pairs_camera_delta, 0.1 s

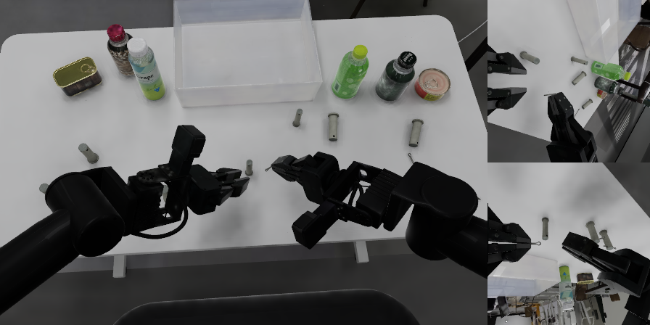R 74 6 783, -69 -25 68, -29 -76 -58, 2. L -11 36 786, 74 -13 66, 62 53 -59, 20. Camera 846, 0 -38 -93

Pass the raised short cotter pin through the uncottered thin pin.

R: position x=-23 y=+1 z=-4 rotation rx=+5.4 ry=-0.8 rz=-4.1 grip=-2 | L: position x=+0 y=+8 z=-14 rotation rx=-7.1 ry=+3.0 rz=-3.4 grip=-5
